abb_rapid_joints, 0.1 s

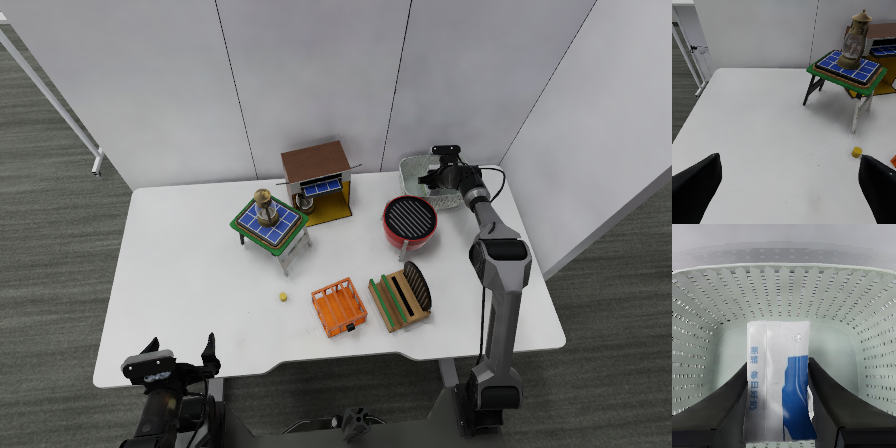R joints -2 135 -110 2 33 -6, 601 -319 89, 61 3 -79, 4 -100 0, 33. L joints 9 0 -28 -5 60 4, 116 303 255, 89 1 -46, 2 -100 1, 100. Camera -97 25 1035, 51 -4 -86, -6 -100 0
T_ROB_R: MoveAbsJ [-1.7,134.6,-110.3,2.4,33.4,-6.2], vmax, fine, tool0;
T_ROB_R: g_MoveTo 33.1;
T_ROB_L: MoveAbsJ [9.1,0.1,-28.3,-4.5,59.8,3.7], vmax, fine, tool0;
T_ROB_L: g_MoveTo 99.6;

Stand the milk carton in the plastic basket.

T_ROB_R: MoveAbsJ [-1.8,134.0,-110.4,1.6,31.7,-5.6], vmax, fine, tool0;
T_ROB_R: g_MoveTo 26.6;
